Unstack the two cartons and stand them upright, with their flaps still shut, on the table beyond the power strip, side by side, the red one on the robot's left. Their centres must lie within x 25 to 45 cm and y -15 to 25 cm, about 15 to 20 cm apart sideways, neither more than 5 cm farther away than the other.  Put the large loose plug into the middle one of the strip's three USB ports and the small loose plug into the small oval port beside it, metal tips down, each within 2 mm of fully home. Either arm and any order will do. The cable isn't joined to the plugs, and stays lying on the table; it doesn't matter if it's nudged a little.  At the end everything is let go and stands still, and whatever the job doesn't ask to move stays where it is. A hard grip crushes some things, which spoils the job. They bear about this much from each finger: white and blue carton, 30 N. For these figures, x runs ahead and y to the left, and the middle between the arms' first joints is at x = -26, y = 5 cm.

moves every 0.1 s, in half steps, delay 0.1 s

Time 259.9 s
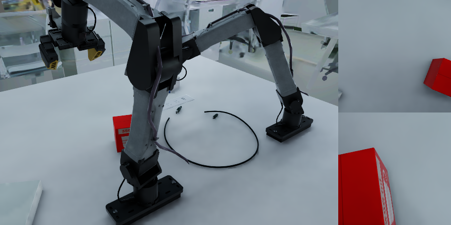C529 R471618476431572486491510599093 L436572441473587540580498560094

R484498445493488499500
R489500450493490499500
R490500456493490499500
R491500458495492498500
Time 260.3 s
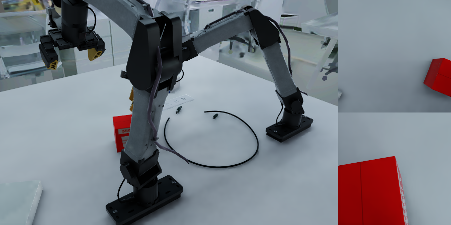C529 R469618471432571483487511599093 L436572441473587540580498560094

R490500461495492498500
R491500460495492498500
R492502461495492498500
R493502468495492498500
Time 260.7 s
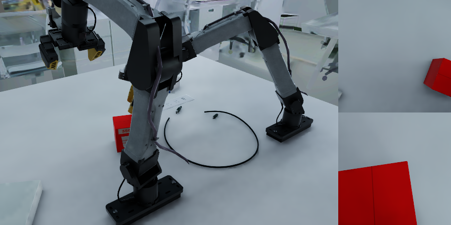C529 R468618468432571482485511598093 L436572441473587540580498560094

R495502471495494498500
R497502475495494498500
R498500477495494498500
R498500477495494498500
R498502477495494498500
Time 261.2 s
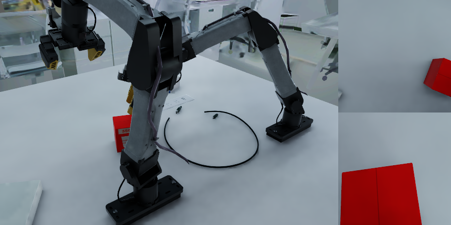C529 R467618467433571481484512598093 L436572441473587540580498560094

R499502480495496498500
R500502487
R499500494
hold
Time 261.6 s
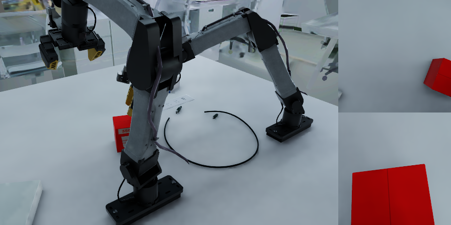C529 R467618464434571478482514597093 L436572441473587540580498560094

hold
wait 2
R501518502503500496500
R501534502501500493500
R501548502502500490500
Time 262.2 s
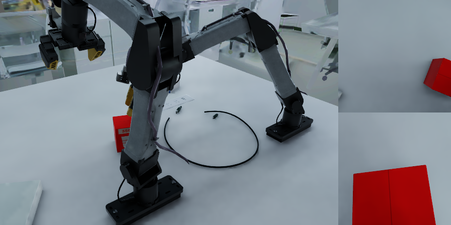C529 R467619464434572477483515597093 L436572441473587540580498560094

R503550501501500488500
R501532502503500492500
R500512496
R499498489501498502500
